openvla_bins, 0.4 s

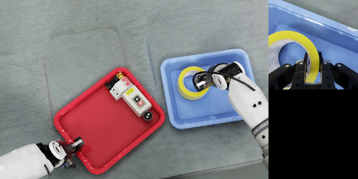R 244 -46 1177, -18 -3 98, 86 -49 14, 23. L -195 204 1115, 21 10 97, 79 -61 -11, 18. Camera 1159, 0 -26 -96

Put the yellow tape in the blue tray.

128 128 128 128 128 128 117 128 129 128 128 128 128 0
